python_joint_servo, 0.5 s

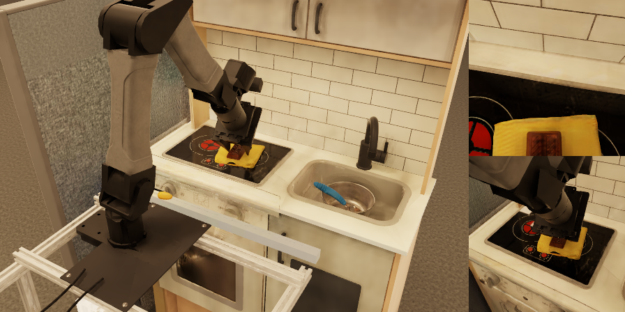R joints -4 102 46 7 -10 -10, 391 -5 90, 66 13 -74, 18 -98 -2, 47. Camera -469 -504 668, 74 44 -51, 51 -86 0
arm.servo_j([-0.071, 1.772, 0.809, 0.117, -0.179, -0.177])
arm.gripper.move(0.047)

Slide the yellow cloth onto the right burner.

arm.servo_j([-0.160, 1.764, 0.889, -0.015, -0.228, -0.265])
arm.gripper.move(0.048)
